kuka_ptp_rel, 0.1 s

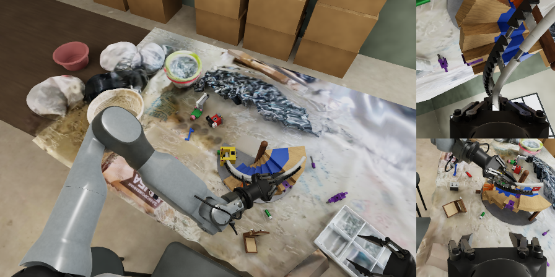R joints -2 -13 -31 102 48 2 -71, 390 -343 249, 28 65 -71, 96 -14 24, 69. L joints 148 71 -81 -109 103 10 59, 544 -120 188, 82 -52 -23, 57 75 33, 12. Camera 135 -39 949, 47 23 -85, 44 -90 0

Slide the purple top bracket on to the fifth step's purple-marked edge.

R: GRIP(69.5)
L: PTP_REL {A1 0.04, A2 -0.10, A3 0.13, A4 -0.03, A5 0.11, A6 0.08, A7 0.00}
L: GRIP(0.0)
